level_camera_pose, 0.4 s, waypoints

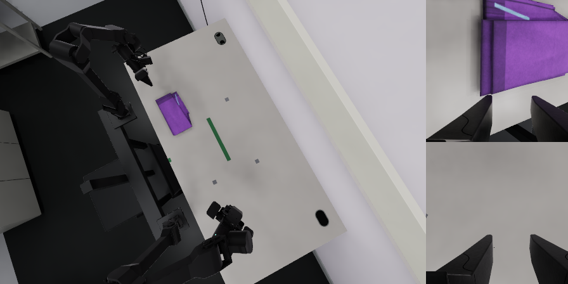R 89 671 -226, 40 89 23, 81 -22 -55, 31. L -346 763 418, 40 77 -49, 40 -63 -67, 31. Camera 879, 0 99 12, 100 0 0
R522668193540589523581478445031 L413691354540577451540437433031

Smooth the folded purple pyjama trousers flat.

R522668193540589523581478445032 L413674354529590468547457422032
